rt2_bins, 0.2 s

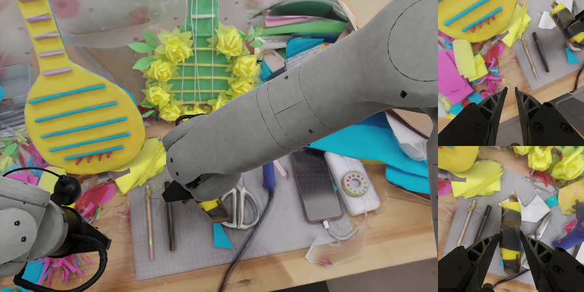R 353 7 69, 16 2 -99, 31 -95 3, 42. L 284 221 130, 13 -6 -99, -42 -91 0, 20. Camera 110 16 824, 39 -7 -92, -19 -98 0

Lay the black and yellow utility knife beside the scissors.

0 105 133 117 129 127 85 255 128 128 128 128 128 128 194
